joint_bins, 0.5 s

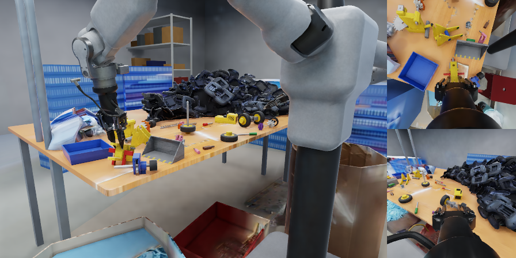R joints -131 43 84 128 50 -17 -27, 363 -350 109, 79 37 -50, 45 -89 6, 42. L joints 97 31 -37 -85 -49 9 59, 435 468 67, 4 -17 -98, -95 -31 1, 27. Camera -249 853 295, 67 -71 -23, -73 -68 0

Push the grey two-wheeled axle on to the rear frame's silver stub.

122 72 162 93 116 118 68 121 128 128 128 128 128 128 128 1
